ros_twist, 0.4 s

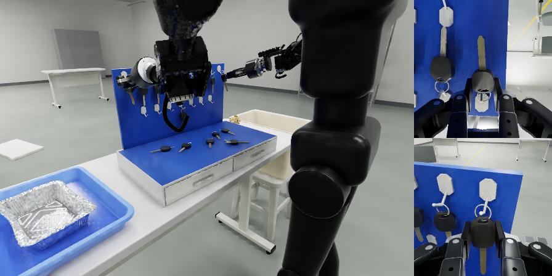R 478 -195 299, 94 18 -28, 19 -98 1, 30. L 508 258 301, 93 -9 -36, 9 100 -3, 29. Camera -186 624 410, 64 -67 -36, -72 -69 0

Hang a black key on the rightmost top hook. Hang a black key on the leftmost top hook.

right_twist: {linear: {x: 0.011, y: 0.000, z: -0.016}, angular: {x: 0.00, y: 0.00, z: 0.00}}
right_gripper: {position: 0.019}
left_twist: {linear: {x: 0.011, y: -0.002, z: -0.016}, angular: {x: 0.00, y: 0.00, z: 0.02}}
left_gripper: {position: 0.044}
